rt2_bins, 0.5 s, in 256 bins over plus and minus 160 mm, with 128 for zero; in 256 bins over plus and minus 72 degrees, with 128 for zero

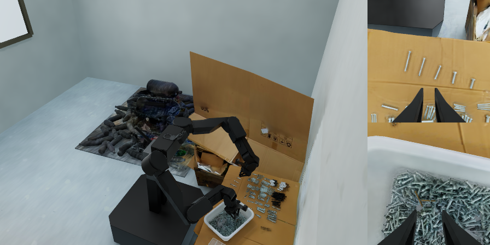R 505 -87 65, 36 -8 -93, -23 -97 -1, 35. L 449 243 106, -47 -4 -88, -9 100 0, 15. Camera 663 -1256 1546, -34 76 -56, 91 41 0

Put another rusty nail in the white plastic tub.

0 118 121 163 128 127 128 166 128 128 128 128 128 128 214
